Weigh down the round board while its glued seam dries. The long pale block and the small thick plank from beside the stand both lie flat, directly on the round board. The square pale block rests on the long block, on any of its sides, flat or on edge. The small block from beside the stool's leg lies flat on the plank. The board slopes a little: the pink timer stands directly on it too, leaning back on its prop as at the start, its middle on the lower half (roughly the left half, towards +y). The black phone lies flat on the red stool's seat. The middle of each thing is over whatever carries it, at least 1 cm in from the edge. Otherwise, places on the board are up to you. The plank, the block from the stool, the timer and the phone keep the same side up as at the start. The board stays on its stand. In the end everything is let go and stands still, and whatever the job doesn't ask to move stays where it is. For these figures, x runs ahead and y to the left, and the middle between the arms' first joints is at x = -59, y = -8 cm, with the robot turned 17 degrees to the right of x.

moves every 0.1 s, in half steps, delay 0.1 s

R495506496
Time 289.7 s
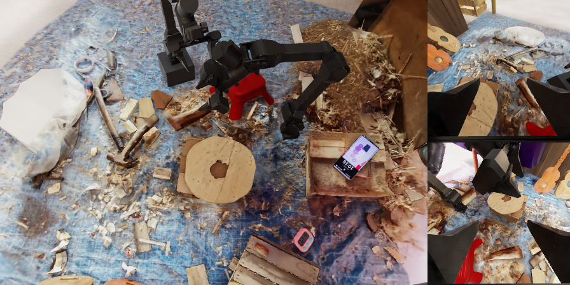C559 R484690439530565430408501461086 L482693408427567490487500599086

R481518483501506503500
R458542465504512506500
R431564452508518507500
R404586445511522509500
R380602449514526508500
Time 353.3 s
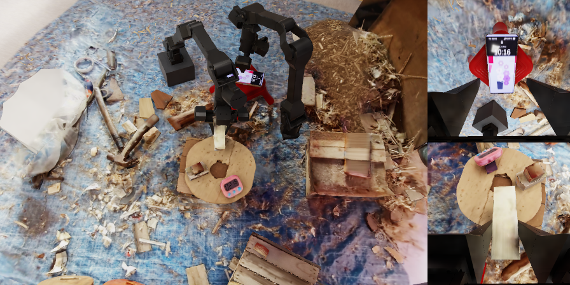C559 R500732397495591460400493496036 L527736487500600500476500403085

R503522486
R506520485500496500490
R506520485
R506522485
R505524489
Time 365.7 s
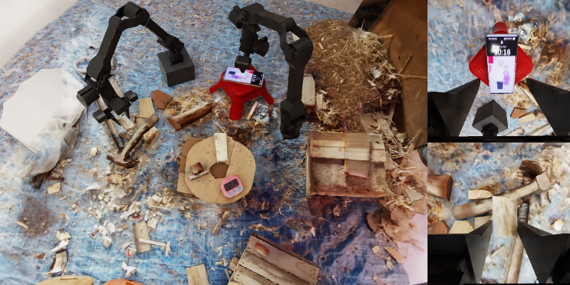C559 R403761430525593475425503434037 L527736487500600500476500403085

R558438416511518505490
R570432419508520506490
R581428423505520509490
R586428434505518509490
R588432443503518508490
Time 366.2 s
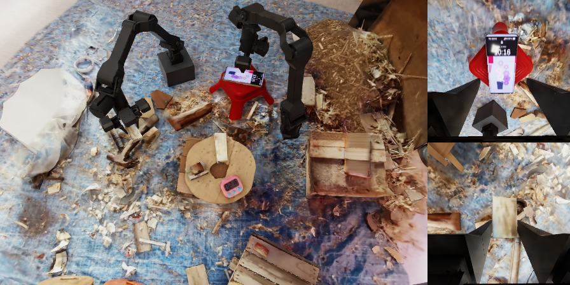C559 R419747411516597479416502446037 L527736487500600500476500403085

R581438455500516504490
R569448468498514504490
R554460479498512504490
R532476490499508502490
R513490495
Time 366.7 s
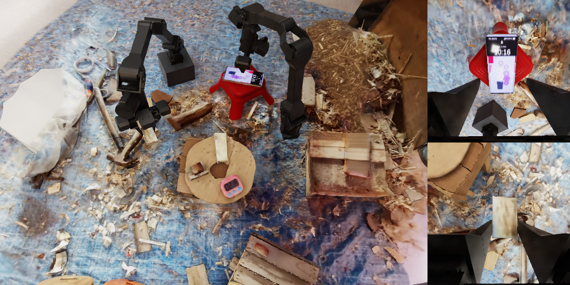C559 R436734402508597478410498456037 L527736487500600500476500403085

hold
hold
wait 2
R505500498
R523500490499504502490
R545500484497508501490
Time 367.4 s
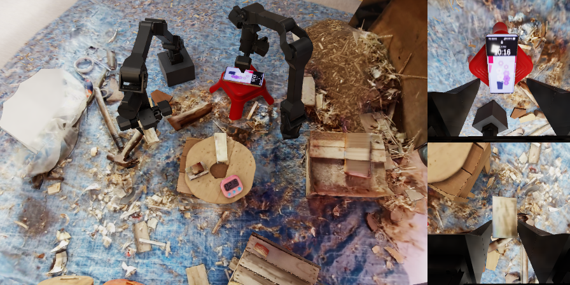C559 R437733401507597479410497457037 L527736487500600500476500403085

R570500477495512502490
R588500471494516504490
R607498470492518503490
R619494473489520500490
R627496481488522497490
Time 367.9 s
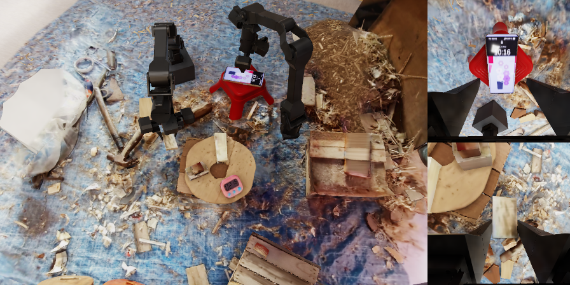C559 R458733395501596473405493469037 L527736487500600500476500403085

R632496485486522497490
R630494493485520494490
R626492500485518494490
R612494505486518492490
R594492508488514493490
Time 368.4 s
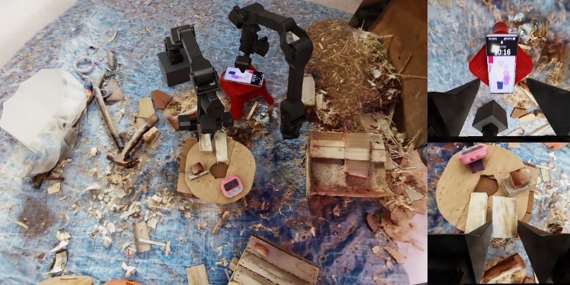C559 R490732392498593462401492486037 L527736487500600500476500403085

R572494510492510494490
R541498506495506496490
R516498502
hold
hold
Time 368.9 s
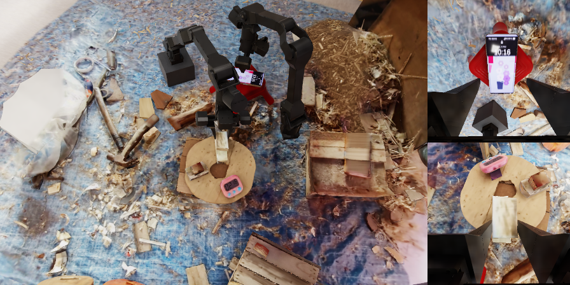C559 R502732393498590457400494493037 L527736487500600500476500403085

hold
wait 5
R498510499
R500518500
R500526500
R500526500
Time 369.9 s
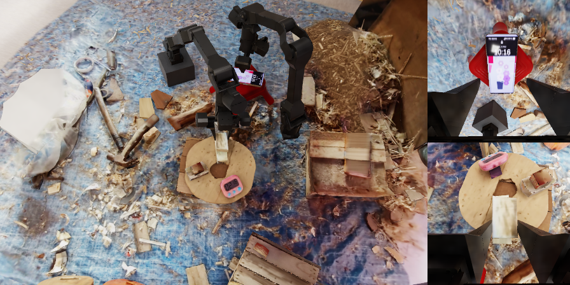C559 R502734393498590457400494493037 L527736487500600500476500403085

R500524500504502502490
R498522499506502502490
R500516500506500502490
R500512500
R500504500502500501522
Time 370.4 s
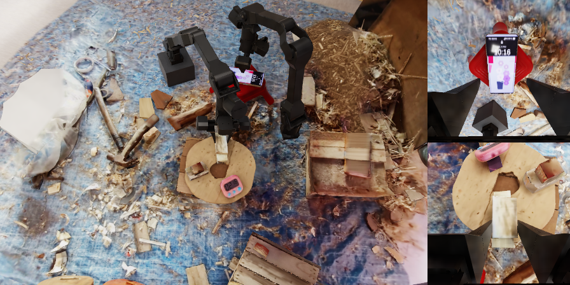C559 R502739393496592460400493494037 L527736487500600500476500403085

R500504500502500501522
R500502500502500501522
hold
hold
hold
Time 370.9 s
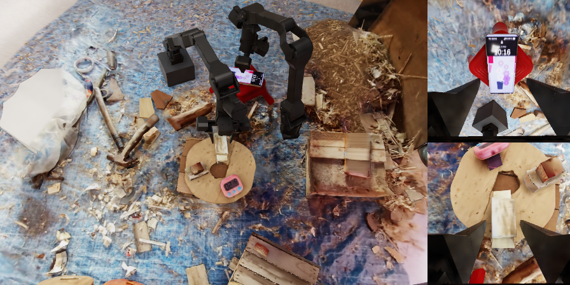C559 R502739393496592461400493494060 L527736487500600500476500403085

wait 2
R499490502496500498500
R499478502491500496500
R497474507494500498500
R495476511
R495474513502500501527
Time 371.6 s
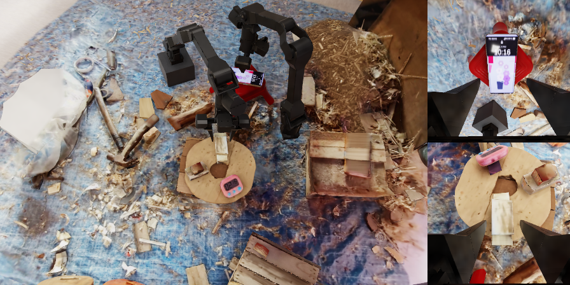C559 R501736394497591458400494494059 L527736487500600500476500403085

R493474512502500501527
R492474514502500501515
R494474515
R494474515
R494474515
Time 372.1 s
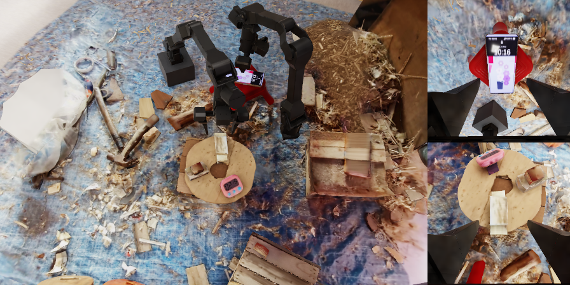C559 R500729398497591459400494494086 L527736487500600500476500403085

R495476513502500501500
R494476515
R494476515502500501500
R494476515
R496482509
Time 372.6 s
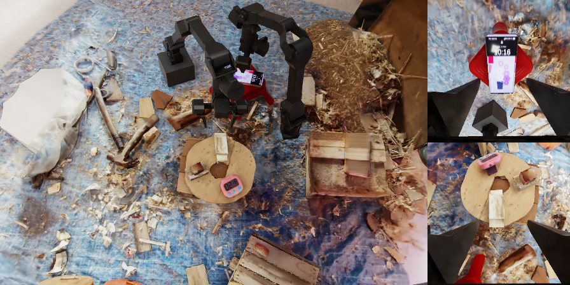C559 R499724401496592460400493493086 L527736487500600500476500403085

R499492502
hold
hold
hold
hold
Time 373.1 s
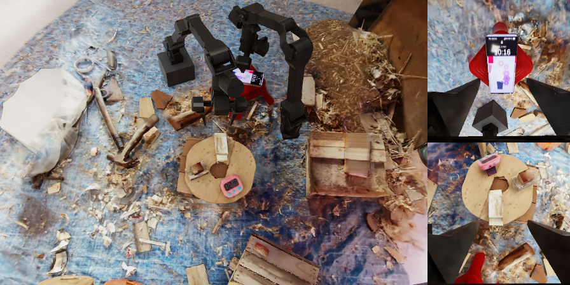C559 R498722401496592460400493493086 L527736487500600500476500403085

hold
hold
hold
hold
hold
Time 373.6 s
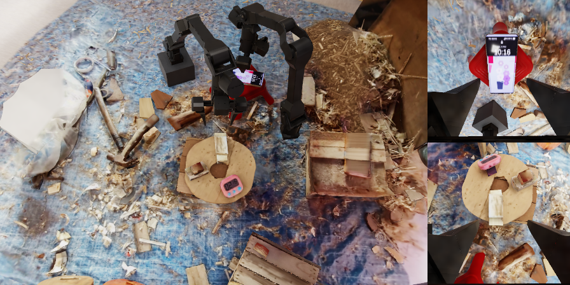C559 R498722401496592460400493493086 L527736487500600500476500403085

hold
hold
hold
hold
hold
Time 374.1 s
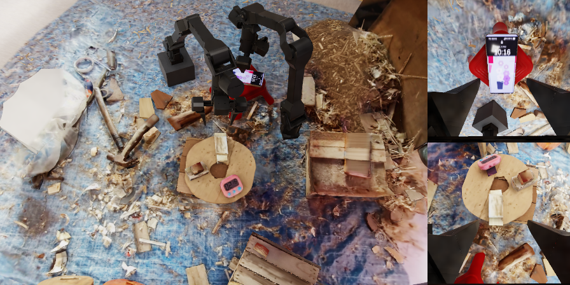C559 R498722401496592460400493493086 L527736487500600500476500403085

done
